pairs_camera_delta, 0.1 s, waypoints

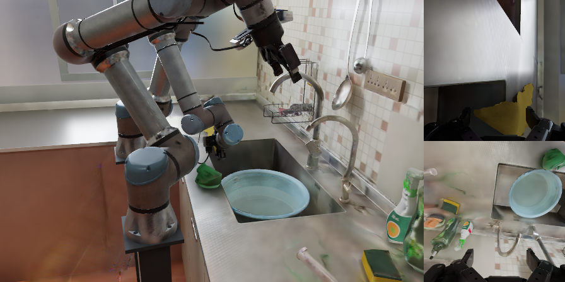R 200 -165 900, 49 74 46, -30 -35 88, 88. L 19 18 1586, -20 14 97, -12 -99 12, 88. Camera 621, 0 -92 -38

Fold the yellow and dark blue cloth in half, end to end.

L: position x=-7 y=+3 z=+30 rotation rx=+0.4 ry=-0.4 rz=+0.2
